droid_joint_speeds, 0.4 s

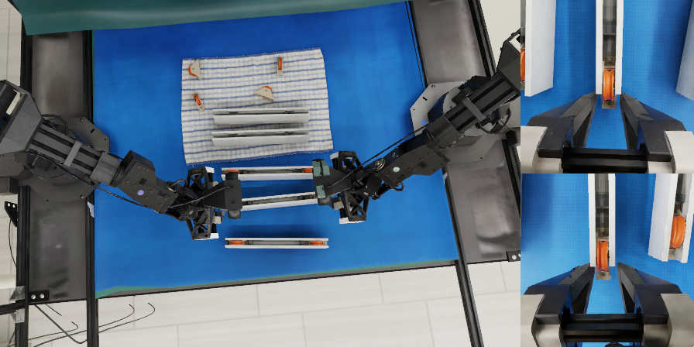R joints 32 3 42 -27 26 53, -149 -139 41, -1 40 -92, 100 0 -1, 21. L joints -29 7 37 25 27 -49, -150 110 40, 1 -41 -91, -100 1 -2, 22. Camera -284 25 959, 21 -1 -98, -10 -100 -1

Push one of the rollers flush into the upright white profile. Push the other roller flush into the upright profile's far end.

[0.16, -0.11, 0.23, -0.48, -0.06, 0.62, 0.68, -0.11, -0.12, 0.25, 0.38, -0.12, -0.50, 0.68]
